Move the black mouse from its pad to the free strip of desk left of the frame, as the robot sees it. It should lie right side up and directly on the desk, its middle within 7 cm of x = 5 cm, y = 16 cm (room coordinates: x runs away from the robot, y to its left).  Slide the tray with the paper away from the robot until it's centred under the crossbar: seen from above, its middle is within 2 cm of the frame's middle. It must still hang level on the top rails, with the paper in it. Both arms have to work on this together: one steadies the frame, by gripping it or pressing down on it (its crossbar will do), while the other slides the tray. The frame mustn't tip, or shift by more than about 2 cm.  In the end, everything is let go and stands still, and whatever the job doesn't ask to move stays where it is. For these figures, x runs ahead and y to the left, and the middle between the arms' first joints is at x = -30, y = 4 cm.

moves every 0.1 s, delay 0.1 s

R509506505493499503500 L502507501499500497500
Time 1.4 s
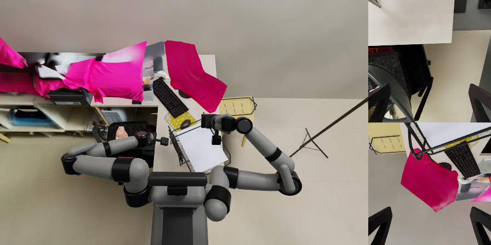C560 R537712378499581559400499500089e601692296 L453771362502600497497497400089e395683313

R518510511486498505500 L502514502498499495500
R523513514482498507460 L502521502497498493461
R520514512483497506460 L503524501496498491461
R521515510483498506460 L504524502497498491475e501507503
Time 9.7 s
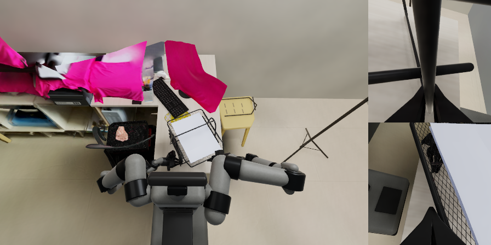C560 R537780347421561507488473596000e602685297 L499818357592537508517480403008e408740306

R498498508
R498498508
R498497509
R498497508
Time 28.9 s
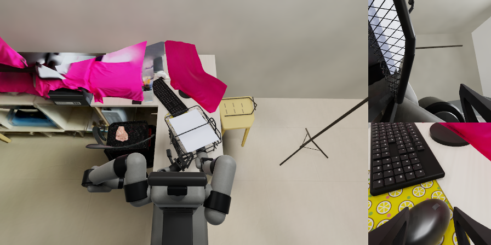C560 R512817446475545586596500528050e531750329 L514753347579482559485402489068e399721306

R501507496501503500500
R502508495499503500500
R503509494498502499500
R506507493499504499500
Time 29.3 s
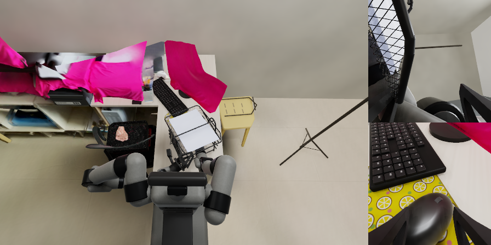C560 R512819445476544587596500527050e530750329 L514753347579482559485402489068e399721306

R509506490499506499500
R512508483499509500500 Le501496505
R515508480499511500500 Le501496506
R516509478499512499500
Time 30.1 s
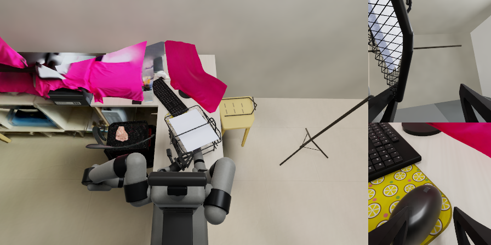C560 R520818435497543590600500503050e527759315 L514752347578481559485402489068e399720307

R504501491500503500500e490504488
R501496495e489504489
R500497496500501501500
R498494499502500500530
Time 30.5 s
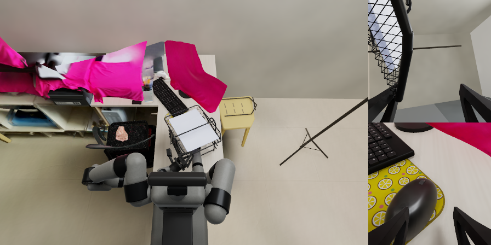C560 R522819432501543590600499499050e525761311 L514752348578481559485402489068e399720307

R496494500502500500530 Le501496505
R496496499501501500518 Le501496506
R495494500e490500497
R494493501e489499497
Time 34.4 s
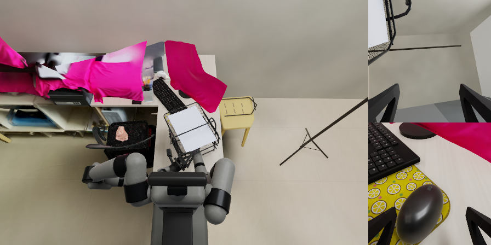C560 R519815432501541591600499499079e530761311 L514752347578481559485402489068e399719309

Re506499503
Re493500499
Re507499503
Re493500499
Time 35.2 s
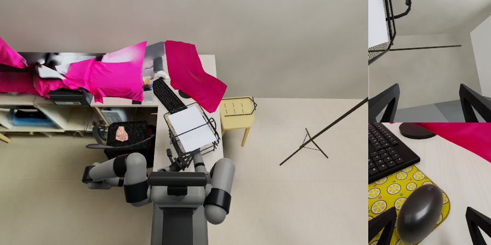C560 R519815432501541591600500499079e530761311 L514752347578481559485402489068e399719309

Re507499503
Re493500499
Re506499502
Re493500499
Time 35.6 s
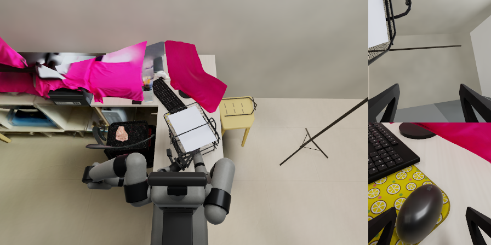C560 R519815432501541591600500499079e530761311 L514752347578481559485402489068e399719309

Re506499502
Re493500499
Re506499502
Re493500499
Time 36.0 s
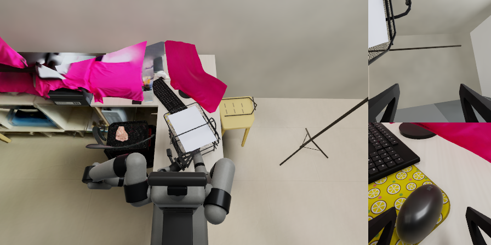C560 R519815432501541591600500499079e530761311 L514752347578481559485402489068e399719309

Re506499503
Re494500499
Re507499503
Re493500499
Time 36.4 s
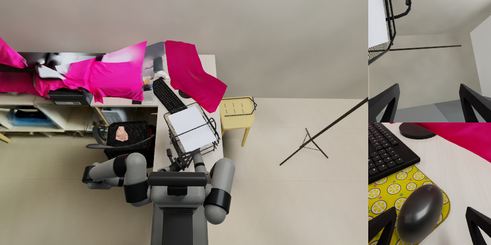C560 R519815432501541591600500499079e530761311 L514752347578481559485402489068e399719309

Re506499502
Re493500498
Re507499503
Re494500499
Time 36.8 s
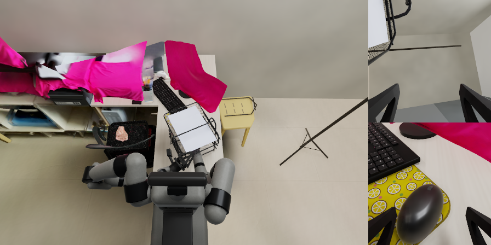C560 R519815432501541591600499499079e530761311 L514752347578481559485402489068e399719309

Re506499502
Re493500498
Re506499502
Re493500499
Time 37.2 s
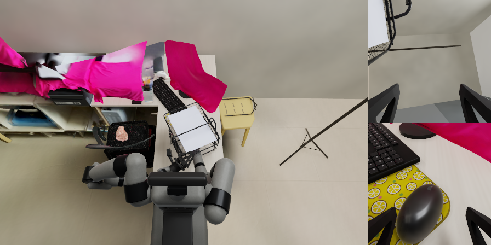C560 R519815432501541591600499499079e530761311 L514752347578481559485402489068e399719309

Re506499502
Re493500499
Re507499503
Re493500499
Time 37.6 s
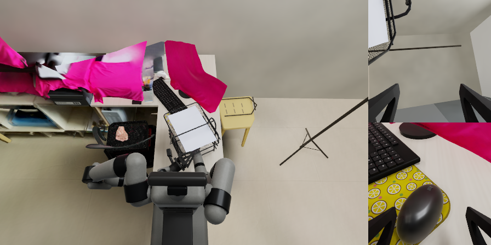C560 R519815432501541591600500499079e530761311 L514752347578481559485402489068e399719309

Re506499502
Re493500498
hold
hold
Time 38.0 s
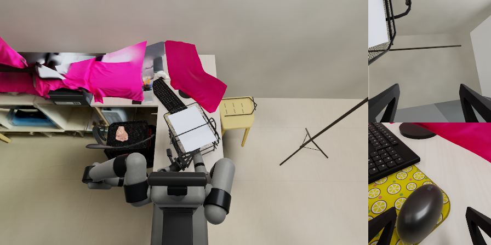C560 R519815432502541591600499499079e530761310 L514752347578481559485402489068e399719309

R498500500
hold
hold
hold
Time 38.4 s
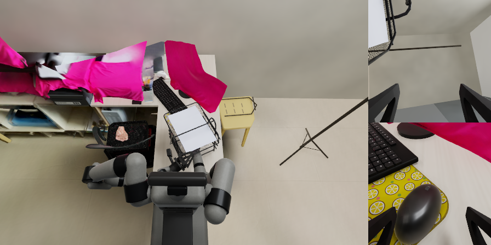C560 R519815432502541591600500498079e529761310 L514752347578481559485402489068e399719309

hold
hold
hold
hold
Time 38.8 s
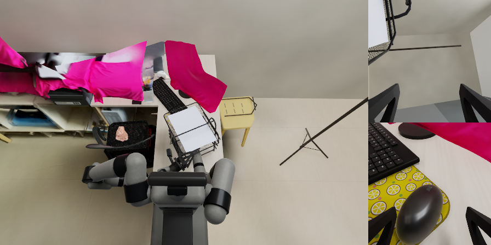C560 R519815432501541591600500498079e528761310 L514752347578481559485402489068e400719309

hold
L503491512497496502500
L506483524494491504500
L507481518497494502500
Re489500497 L506485520496493502482
Re486500497 L503491529492488505482
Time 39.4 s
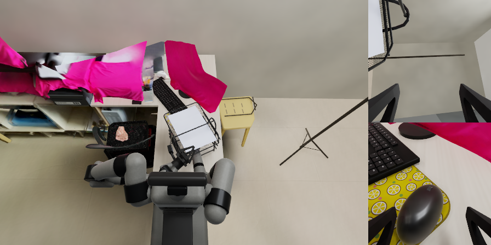C560 R519815432501541591600500499079e528761310 L515748354573488567490401493064e401720311

L505486523494491502491
R499501507503496500465 L506488518494491500500
R498501515505491500465 L501499521491487502500
R499501518506490500478 L501500521489486500500
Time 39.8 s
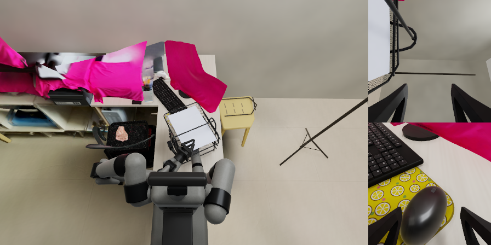C560 R517816433497539592600501503056e526761311 L515745364562499579496400502049e406725315

R500498520507491499500 L500501518488486499500
R498498514505493499500 L497507515487486499500e522516512
R498497508502496500500 L497509514488487498500
R497501503500497500500 L494512515488487498500
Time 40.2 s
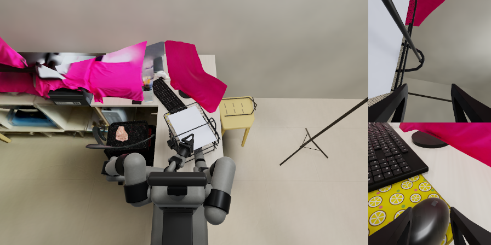C560 R518816439488533594599500512043e529757319 L514747372544513589494402518049e414732320

R499507499498498499500 L493514515487487498500
R500509497497499499500 L492518514486487498500
R499508498497499499500 L492519514486487497500
R499510496497499499500 L496512507491492498500
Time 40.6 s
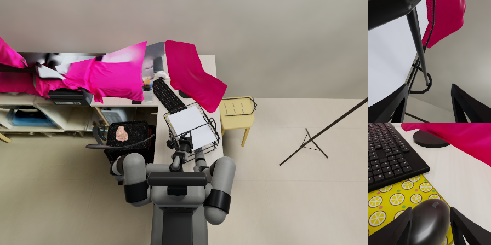C560 R517817439487534593599500514043e529757320 L510752378527528592486406533049e421737322

R500511495497500499500 L501505501497498499500
R501509493497501499500 L502502498
R503508490497503499500 L502502498
R504508485497506500500 L501502499
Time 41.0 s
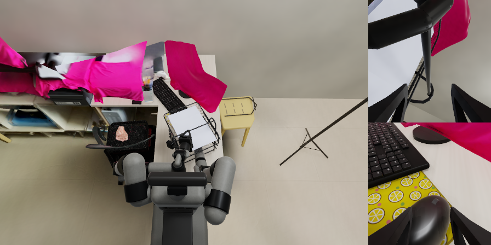C560 R518818439488537592599500513043e529757320 L509754380523532592483408536049e424739322

R505508481496507499500 L502502499
R506509479496508500500 L501502499
R507509478496509500500
R508508479496509499500e482507479
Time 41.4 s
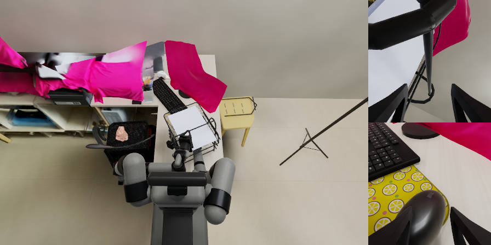C560 R520818435496539592600500504043e528760314 L509754380523532592483408536049e424739322

R503509485496505500500e488504487 Le501503498
R504507486497506500500
R506505490498504499500e500503493 Le501502499
R503503491 L500498502
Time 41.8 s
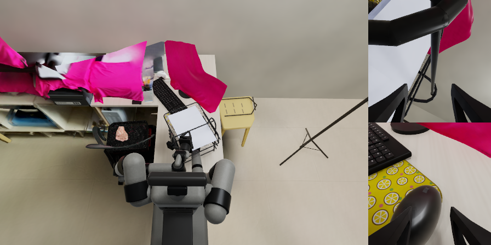C560 R522818430505541591600501494043e525762309 L509755379523534591484409538049e424740321

R502500496e505502496 L500498502e501500500
R501498496500499499500 L500498501
R502497498
R502498499501500499537e500501497 Le501500500
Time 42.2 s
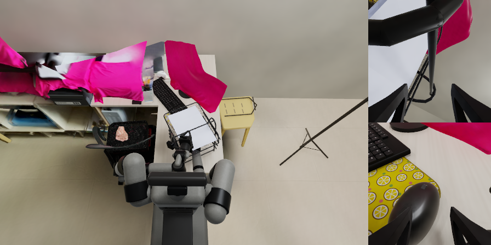C560 R523818428505542591600500494043e527763307 L509755379523533592483409537049e424740321

R497498499501500500537
R496496500501500499524
R496496500501500499506
R498496500e497500498 Le500500500
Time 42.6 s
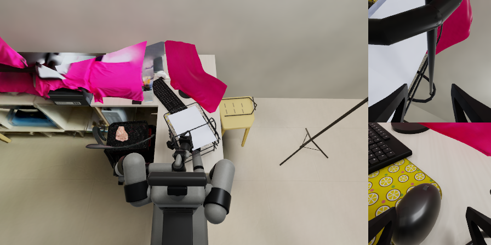C560 R522817428504541591600501495079e527763306 L509755379523533592484409537049e424740322

R498497500
R497496500
R497496500501500499500
R498497500e498500499 Le500500500
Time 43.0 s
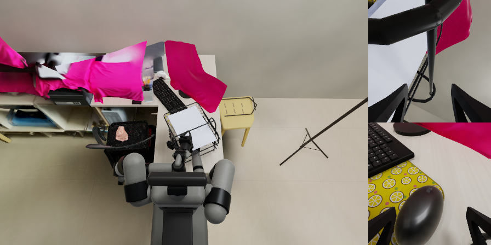C560 R521816428504541591600501495080e527763306 L509755379523533592484409537049e424740322

R499497500
R500498500
R501498501
hold
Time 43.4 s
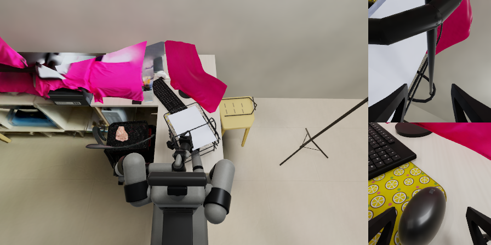C560 R520816428504540591600501495080e527763306 L509755379523533592484409537049e424740322

hold
R495505505500496500500
R490510511499492501500
R489513508498491500500
R493507506498493498500e495496509
R497512502495499495500e489496509
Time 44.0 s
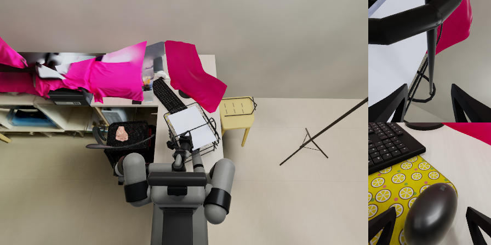C560 R516820430496543590600500504080e527761310 L509755379523533592484409537049e424740322

R502517500492505494500
R501516500493505495500
R504508504496505496500
R504502504498503497460
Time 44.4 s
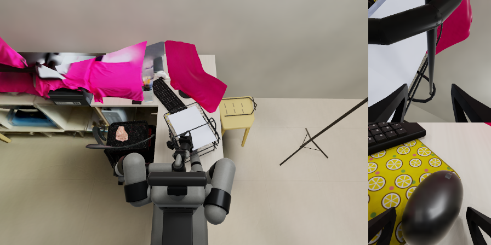C560 R516826430501550587600494502080e525760314 L509755379523533592484409537049e424740322

R501500502499501499460e491498502
R501501500499500499460e493499499
R498501499500500501460
R497501499500499501460
